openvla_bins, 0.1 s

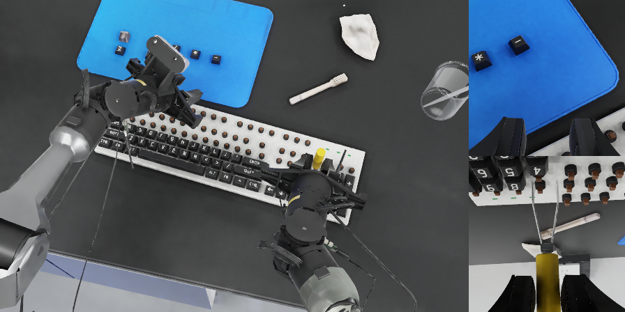R 132 13 931, 23 -48 84, -96 -28 10, 13. L -85 -120 1029, 50 -21 84, 71 66 -26, 23. Camera 990, 0 -36 -93

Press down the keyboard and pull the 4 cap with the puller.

128 128 128 128 128 128 0 134 137 126 127 133 137 26
